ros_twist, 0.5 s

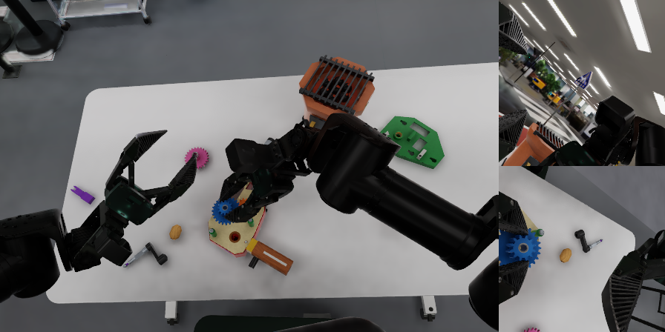R 400 117 119, -21 68 -71, 96 29 0, 32. L 472 179 276, 71 -67 21, -34 -59 -74, 70. Camera 155 -3 854, 42 9 -90, 3 -100 -9

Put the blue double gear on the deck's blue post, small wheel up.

right_twist: {linear: {x: 0.001, y: 0.000, z: -0.027}, angular: {x: 0.00, y: 0.00, z: 0.00}}
right_gripper: {position: 0.000}
left_twist: {linear: {x: 0.000, y: 0.000, z: 0.000}, angular: {x: 0.00, y: 0.00, z: 0.00}}
left_gripper: {position: 0.070}
